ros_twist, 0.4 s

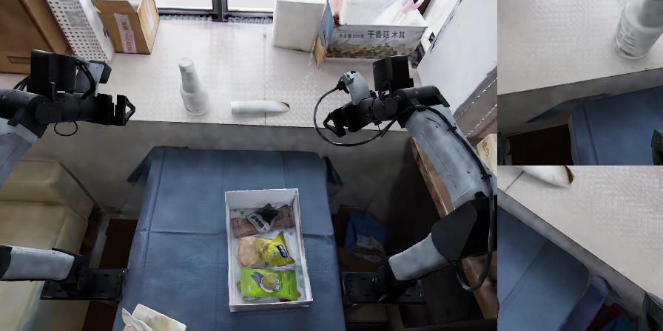R 387 -274 130, 52 35 -78, 56 -83 0, 94. L 358 306 182, 68 -19 -71, -21 -98 6, 98. Camera -150 -23 739, 53 -1 -85, 1 -100 2

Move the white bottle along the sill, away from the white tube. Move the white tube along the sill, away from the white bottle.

right_twist: {linear: {x: 0.136, y: 0.208, z: -0.072}, angular: {x: 0.07, y: -0.19, z: 0.77}}
right_gripper: {position: 0.089}
left_twist: {linear: {x: 0.107, y: -0.174, z: -0.007}, angular: {x: -0.10, y: -0.35, z: -0.24}}
left_gripper: {position: 0.093}
